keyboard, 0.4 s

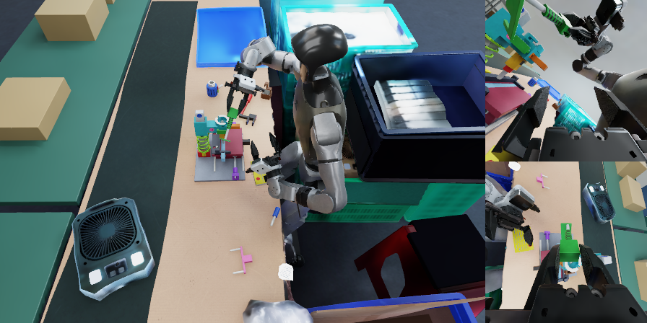R -25 698 745, -31 71 -63, -93 -38 4, 28. L 64 796 712, -32 -46 83, 76 -65 -7, 69. Camera 948, 0 79 61, 100 0 0

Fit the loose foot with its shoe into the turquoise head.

R> d4 f22 s3 i15 e1 l6 x27 L> a1 s1
